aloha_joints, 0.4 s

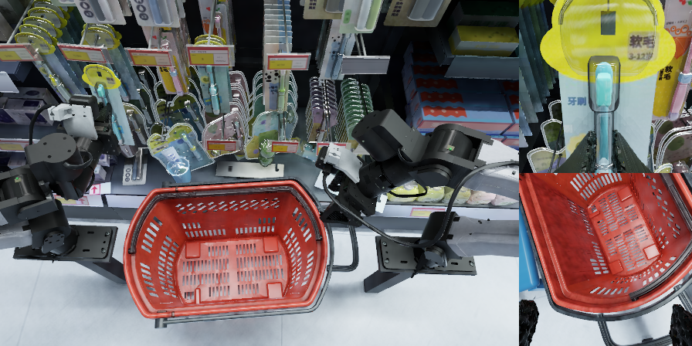R joints 61 55 44 -50 -20 -1, 62 -166 567, -8 56 -82, 90 -30 -30, 82. L joints -58 27 12 4 -54 -8, 225 293 620, 99 -7 -12, -8 -100 -2, 13. Camera -206 -25 1222, 45 0 -90, 3 -100 2
[-1.020, 0.477, 0.210, 0.063, -0.946, -0.147, 0.14, 1.070, 0.962, 0.776, -0.874, -0.350, -0.009, 0.87]

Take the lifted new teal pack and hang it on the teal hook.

[-1.011, 0.506, 0.256, 0.063, -0.947, -0.145, 0.00, 1.071, 0.962, 0.778, -0.878, -0.350, -0.012, 0.87]
